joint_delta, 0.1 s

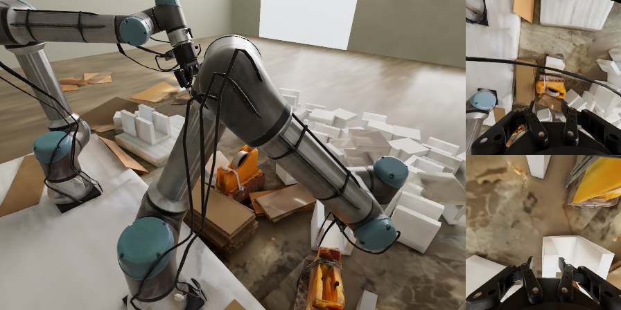R joints 45 -63 108 -137 -75 -74, 554 -569 83, 21 16 -96, -50 86 3, 62. L joints 51 -95 98 -109 -105 40, 447 33 419, 6 -37 -93, 99 17 0, 64. Camera -148 -710 754, 61 59 -54, 70 -72 0

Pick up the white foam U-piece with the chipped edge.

R500502500499500500501 L500500500500500500499
